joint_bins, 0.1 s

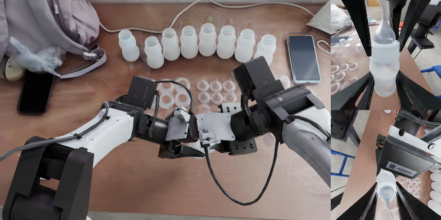R joints 27 85 65 -52 -29 -74, 245 -13 158, 2 56 -83, 96 22 17, 37. L joints -14 96 48 -27 62 73, 250 14 103, -10 -88 -46, -99 11 1, 45. Camera 3 9 839, 41 12 -91, 7 -99 -10

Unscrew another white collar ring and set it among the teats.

128 130 131 123 128 116 0 128 134 136 113 128 140 0
